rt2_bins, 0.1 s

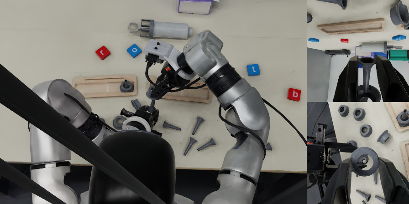R 308 -10 152, -24 58 -78, 88 -21 -42, 31. L 280 0 96, 74 -23 -63, 28 96 -2, 21. Camera -77 -31 955, 40 3 -91, 7 -100 0

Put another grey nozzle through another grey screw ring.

0 128 128 128 128 128 128 192 131 127 134 128 128 128 228
